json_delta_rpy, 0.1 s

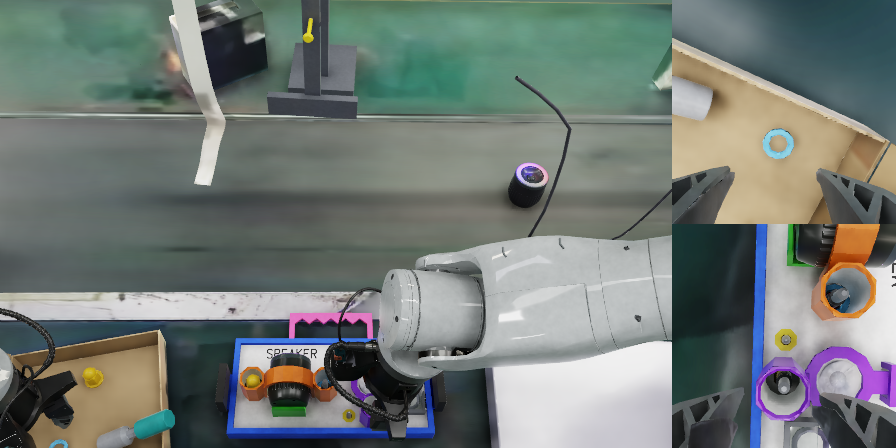R 267 -55 85, -1 18 -98, 100 1 -1, 45. L 227 376 71, 0 0 -100, -56 83 0, 47. Camera 0 11 855, 58 -1 -81, 0 -100 1

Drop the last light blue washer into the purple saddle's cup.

{"right": {"position": {"x": 1.6, "y": -1.0, "z": 3.1}, "rotation": {"roll": -0.1, "pitch": -0.4, "yaw": 0.1}}, "left": {"grip": 0.60}}
